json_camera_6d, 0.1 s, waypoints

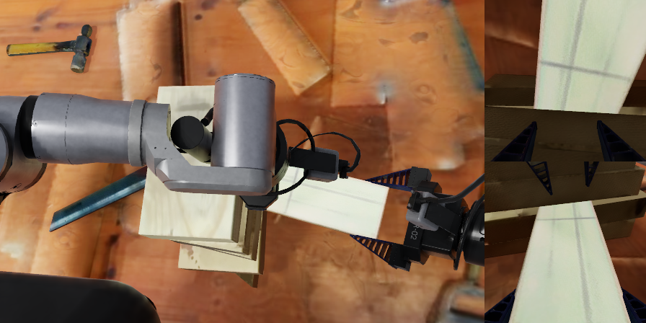R 192 75 777, -82 -14 55, 30 -93 22, 89. L 37 22 789, 18 17 97, -9 98 -15, 56. Camera 891, -22 -28 -94
{"right": {"position": [0.192, 0.075, 0.777], "rotation": [-0.485, -0.345, -0.803, 0.302, -0.928, 0.216], "gripper": 0.089}, "left": {"position": [0.037, 0.022, 0.789], "rotation": [0.980, 0.061, -0.191, -0.091, 0.984, -0.155], "gripper": 0.056}}

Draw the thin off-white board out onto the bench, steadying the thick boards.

{"right": {"position": [0.204, 0.075, 0.777], "rotation": [-0.497, -0.348, -0.795, 0.311, -0.927, 0.211], "gripper": 0.048}, "left": {"position": [0.035, 0.022, 0.790], "rotation": [0.982, 0.061, -0.180, -0.089, 0.984, -0.154], "gripper": 0.055}}
